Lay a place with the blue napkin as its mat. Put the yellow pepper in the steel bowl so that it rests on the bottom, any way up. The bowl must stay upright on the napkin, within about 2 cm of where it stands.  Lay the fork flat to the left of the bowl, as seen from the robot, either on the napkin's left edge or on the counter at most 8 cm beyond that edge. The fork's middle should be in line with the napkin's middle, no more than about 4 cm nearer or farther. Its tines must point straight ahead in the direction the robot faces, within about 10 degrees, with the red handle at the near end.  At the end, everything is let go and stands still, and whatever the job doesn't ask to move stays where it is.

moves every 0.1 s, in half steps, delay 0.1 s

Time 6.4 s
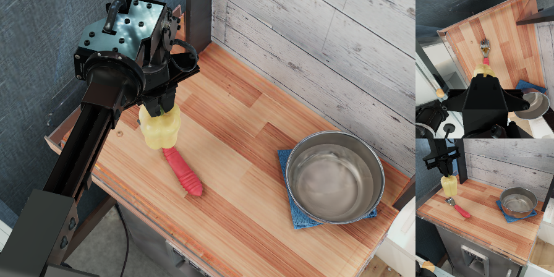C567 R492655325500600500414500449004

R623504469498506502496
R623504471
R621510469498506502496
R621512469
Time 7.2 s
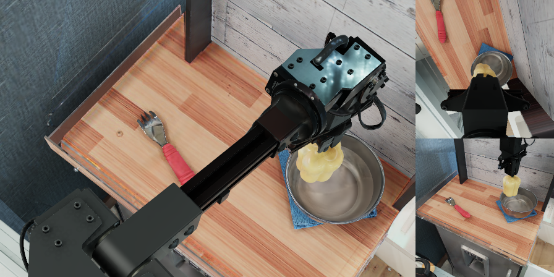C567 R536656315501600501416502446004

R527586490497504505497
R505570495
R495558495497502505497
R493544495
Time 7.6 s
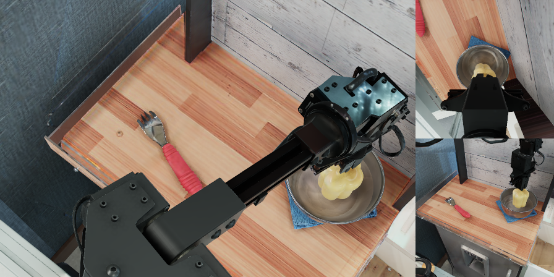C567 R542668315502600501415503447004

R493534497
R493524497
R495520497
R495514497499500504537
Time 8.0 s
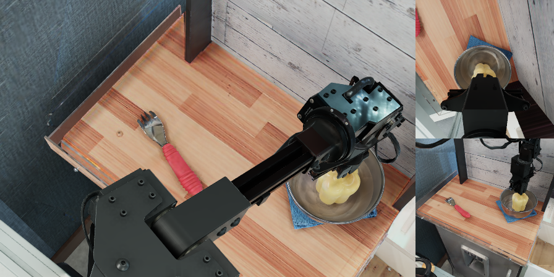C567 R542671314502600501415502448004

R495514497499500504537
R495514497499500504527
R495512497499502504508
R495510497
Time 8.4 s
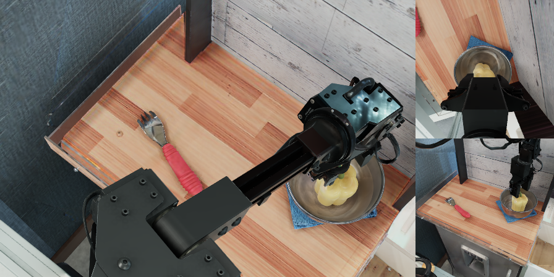C567 R542672314501600501415502447039

R496506499
R498506498
hold
hold
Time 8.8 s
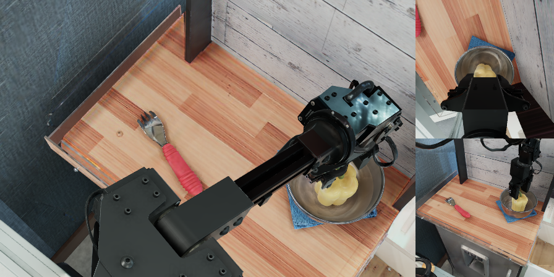C567 R541673314500600501415501448039

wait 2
R496480501
R490460502
R456452505500498498500
R421452510
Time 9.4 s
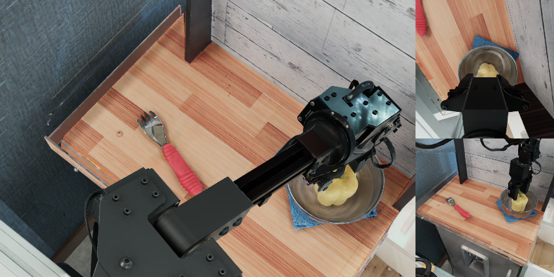C567 R540672313498600499414498448039

R395460512501494496500
R378472521502488498500
R374488522504488497500
R376498521503488495500
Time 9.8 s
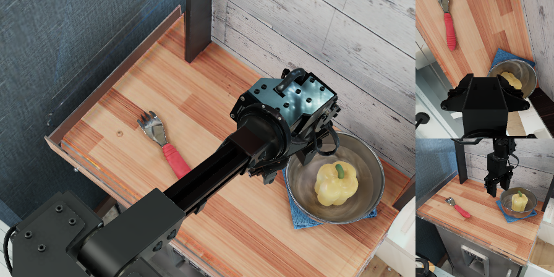C567 R522667313498600498414497449039

R384522520502488498500
R390542519502488498500
R421560510500490498500
R446566506500490500500
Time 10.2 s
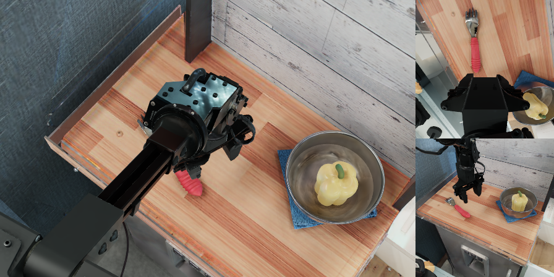C567 R502673316499600500415499447039

R472552504500494500500
R484542499
R488522502
R492508501
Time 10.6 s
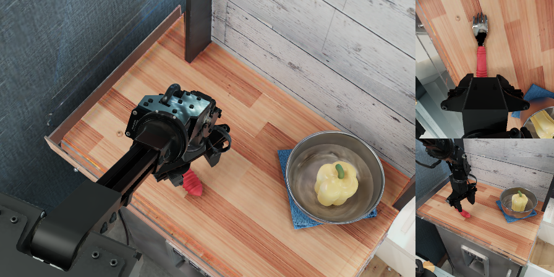C567 R499682317500600501417501445039

R492500503
R492500503
R492500503
R492500503
R494500503
hold
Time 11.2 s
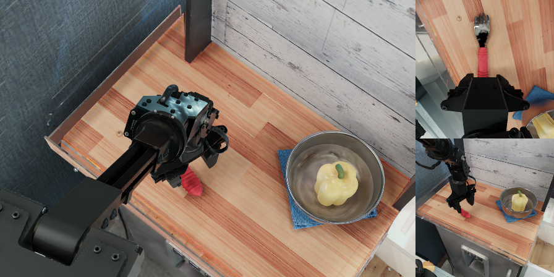C567 R498682317500600501417501444039

hold
hold
R496518499
R493536495
R493542493
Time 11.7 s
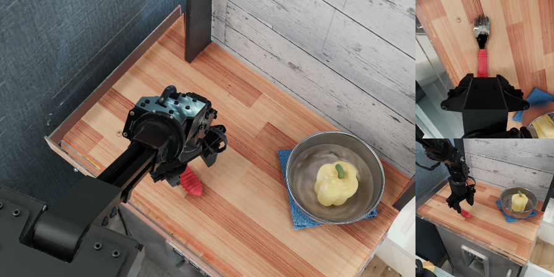C567 R497684318501600502417502444039

R495538495
R499528496
R499522496
R500512500498500500460
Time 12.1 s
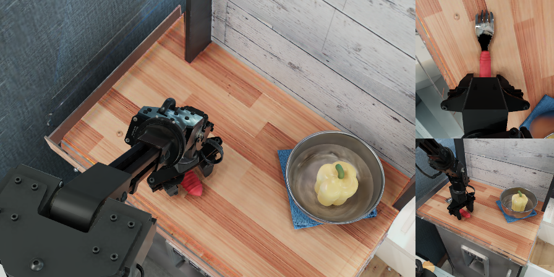C567 R497691317500600501417501445039

R500506498498498500460
R502504498500498500473
R502504500500500500479
R502502500500500500479
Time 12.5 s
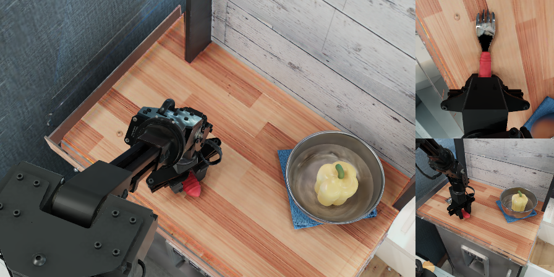C567 R496691317500600501417500445022

R504502499500500500479
R502482500
R502460498
R502452500
R505452505
R505466507
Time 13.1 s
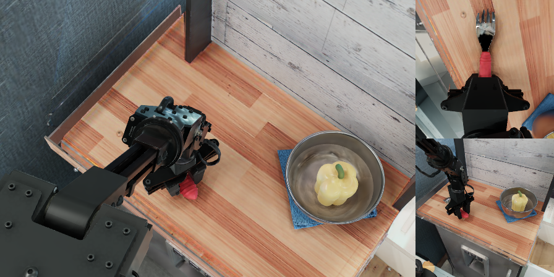C567 R495688315498600497417497444022

R505478509
R505484509
R507486507
R507486507
R505486507
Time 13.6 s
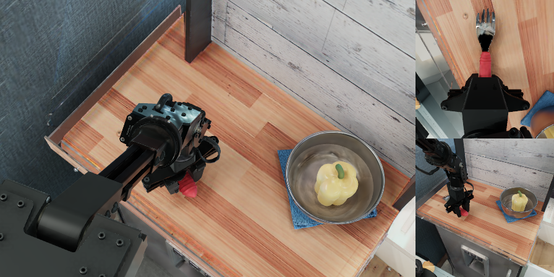C567 R495686315498600498417497444022

R503490506
R500496502
hold
hold
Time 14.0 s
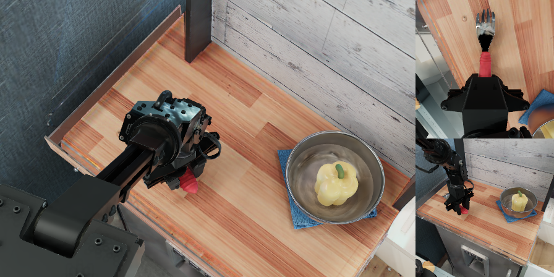C567 R495685316498600499417498445022

hold
R509500503500516500490
R517502503500532500490
R529506506500554500490
R539510504498572500490
R547512505498580500490
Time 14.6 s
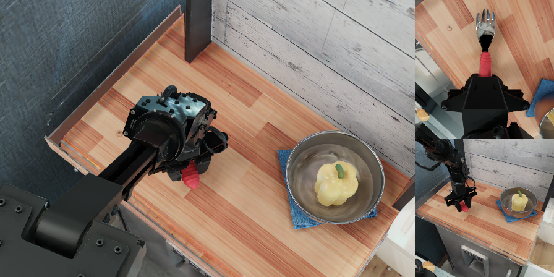C567 R498683318499600501404499470022

R549516502498580500490
R549518500496580501490
R549520500496578501490
R542522499498566500490
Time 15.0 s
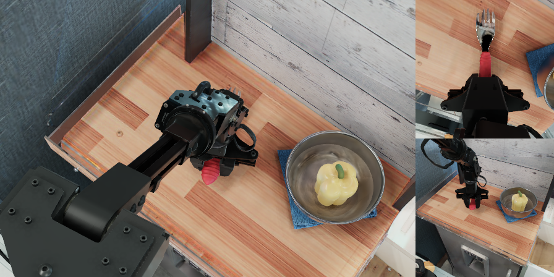C567 R506685320499600502404499528022

R534522499498554500490
R524526498498538500490
R518528497498524500490
R512528496498512500490
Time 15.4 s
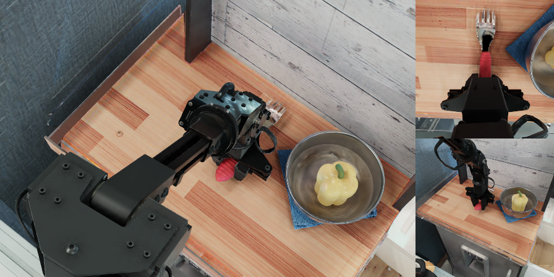C567 R511688320499600501419498559022

R508524497
R505518495
R503512495
R503508495498500500514
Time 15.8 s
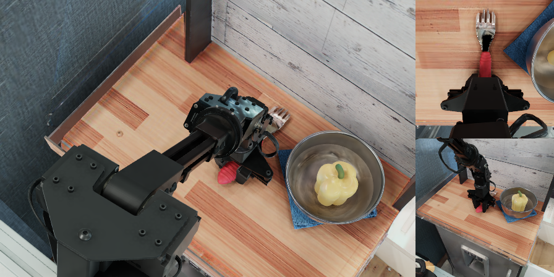C567 R511691320499600501421499562022

R503506495498500500513
R505506495498500500511
R506506497
R504506497
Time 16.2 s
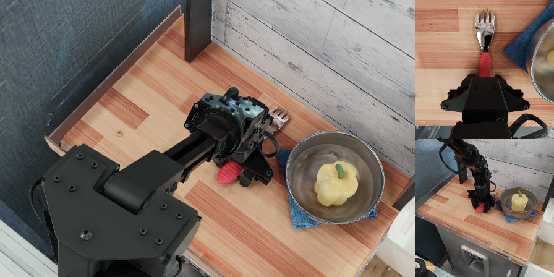C567 R512691320499600501421499562033

R499504496
R500504498
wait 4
R500480498
R500460498
R495424497502500500518
